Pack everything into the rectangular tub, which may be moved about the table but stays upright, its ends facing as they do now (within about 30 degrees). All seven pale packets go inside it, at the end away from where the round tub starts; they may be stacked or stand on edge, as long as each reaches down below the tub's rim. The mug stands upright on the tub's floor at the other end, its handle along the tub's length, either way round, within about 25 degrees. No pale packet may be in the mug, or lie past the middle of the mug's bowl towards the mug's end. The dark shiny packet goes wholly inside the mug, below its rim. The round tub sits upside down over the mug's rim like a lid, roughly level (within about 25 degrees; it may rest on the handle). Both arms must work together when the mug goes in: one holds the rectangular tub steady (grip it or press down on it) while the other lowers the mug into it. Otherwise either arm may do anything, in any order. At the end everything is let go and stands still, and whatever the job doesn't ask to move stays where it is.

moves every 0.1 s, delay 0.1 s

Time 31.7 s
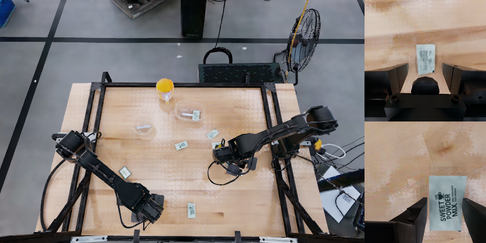C566 R551746311500600503405500532033 L458750269498600500600502491054

R454485533501496500500
R453485541501496500500
R455487549501496500500
R458488556500496500500
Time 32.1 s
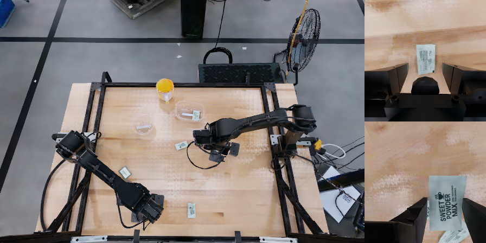C566 R533741325501600503404500527033 L458750269498600500600502491054

R464491559500495500500
R471493562500496500500
R478495562501496500500
R485497558501496500500
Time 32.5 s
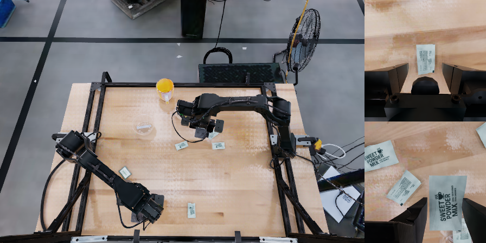C566 R519738350501600503402500521033 L458750269498600500600502491054

R491499552500496500500
R495500544
R497500533500498500500
R499500519
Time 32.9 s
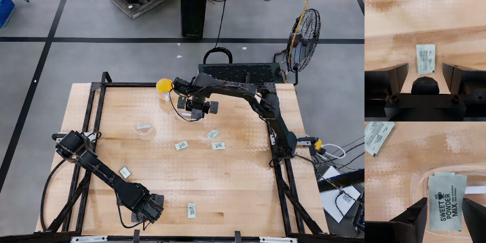C566 R516738369501600503401500517033 L458750269498600500600502491054

R499500507
hold
hold
hold
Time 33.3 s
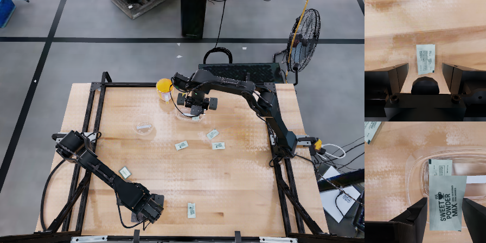C566 R515738372501600503401500516033 L458750269498600500600502491054

hold
R500506500 L500504500
R500512500 L501507500
R501515500 L501510500
R500512500 L502508500
R501512500 L501506500
